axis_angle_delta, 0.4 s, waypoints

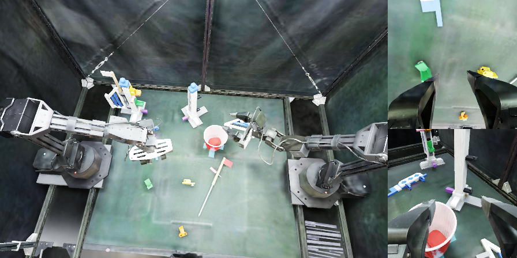R 184 -101 178, 44 87 -21, 89 -45 1, 60. L 15 168 129, 0 -8 -100, 31 -95 8, 37. Camera -229 14 984, 42 2 -91, 8 -100 1

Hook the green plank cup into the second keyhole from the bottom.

right gripper: 6.1
left position: -5.9 2.9 -1.9; rotation: -0.04 0.53 0.85 15.8; gripper: 3.8
